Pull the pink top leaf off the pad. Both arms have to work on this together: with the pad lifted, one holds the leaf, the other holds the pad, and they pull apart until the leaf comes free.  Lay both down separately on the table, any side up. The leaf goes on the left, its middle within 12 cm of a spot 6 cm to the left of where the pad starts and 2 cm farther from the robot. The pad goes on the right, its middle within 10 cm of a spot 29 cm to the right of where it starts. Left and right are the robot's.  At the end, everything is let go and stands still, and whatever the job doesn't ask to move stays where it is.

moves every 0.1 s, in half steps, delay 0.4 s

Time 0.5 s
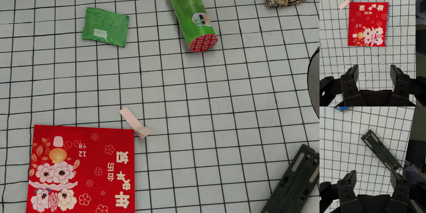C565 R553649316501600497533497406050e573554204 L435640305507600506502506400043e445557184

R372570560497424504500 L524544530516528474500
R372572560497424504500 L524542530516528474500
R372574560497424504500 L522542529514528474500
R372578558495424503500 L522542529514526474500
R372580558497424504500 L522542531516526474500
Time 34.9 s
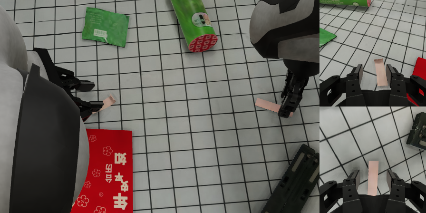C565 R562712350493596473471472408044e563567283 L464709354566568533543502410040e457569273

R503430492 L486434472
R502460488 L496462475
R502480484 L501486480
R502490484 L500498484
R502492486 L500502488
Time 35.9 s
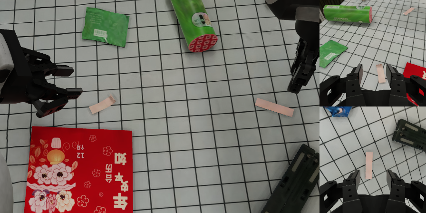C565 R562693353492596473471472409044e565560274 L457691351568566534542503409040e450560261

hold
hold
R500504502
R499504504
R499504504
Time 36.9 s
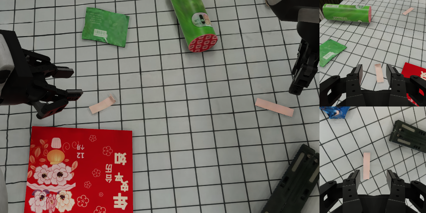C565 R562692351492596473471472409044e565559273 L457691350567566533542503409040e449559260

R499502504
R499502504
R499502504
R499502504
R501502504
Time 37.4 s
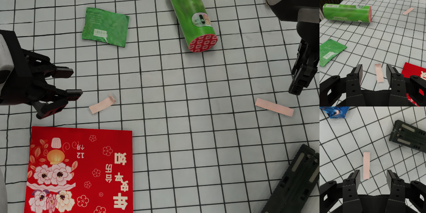C565 R562692351492596473471472409044e565559273 L457691350567566534542503409040e449559260

R501502504
R501502504
R499502504
R500502502
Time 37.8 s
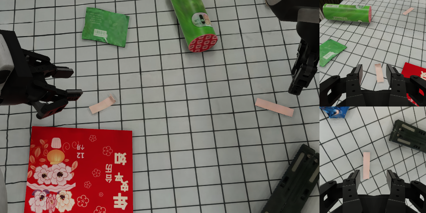C565 R562692351492596473471472409044e565559273 L457691350567566534542503409040e449559260

done
